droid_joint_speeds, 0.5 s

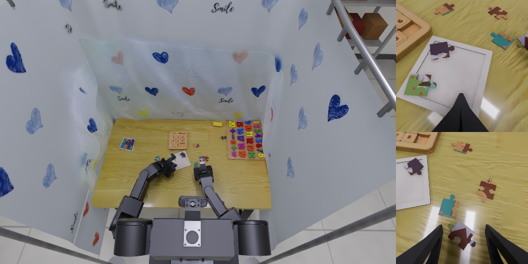R joints -11 2 34 -96 -1 -24 60, 448 -38 33, 71 12 -70, 18 -98 1, 54. L joints 18 -21 -20 82 27 -35 -44, 473 119 15, 48 -58 -66, -77 -64 0, 0. Camera -145 -12 1288, 56 0 -83, 1 -100 1

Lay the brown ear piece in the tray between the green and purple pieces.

[0.03, 0.00, 0.00, 0.06, -0.01, 0.00, -0.09, 0.44, 0.00, 0.00, 0.00, 0.00, 0.00, 0.00, 0.00, 1.00]
